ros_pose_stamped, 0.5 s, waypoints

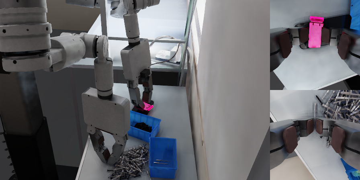R 407 -178 7, 0 -1 -100, 94 -35 0, 19. L 489 152 24, 16 -7 -99, -42 -91 0, 27. Camera 615 -937 830, -12 82 -55, 99 15 0
right_pose: {position: {x: 0.4069, y: -0.1783, z: 0.0069}, orientation: {x: 0.823, y: 0.568, z: -0.002, w: 0.002}}
right_gripper: {position: 0.0195}
left_pose: {position: {x: 0.4894, y: 0.1525, z: 0.0241}, orientation: {x: 0.973, y: -0.213, z: 0.085, w: 0.017}}
left_gripper: {position: 0.0270}

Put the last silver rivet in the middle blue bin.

right_pose: {position: {x: 0.3927, y: -0.1736, z: 0.0048}, orientation: {x: 0.824, y: 0.567, z: -0.003, w: 0.002}}
right_gripper: {position: 0.0188}
left_pose: {position: {x: 0.4895, y: 0.1525, z: 0.0241}, orientation: {x: 0.973, y: -0.213, z: 0.085, w: 0.017}}
left_gripper: {position: 0.0261}
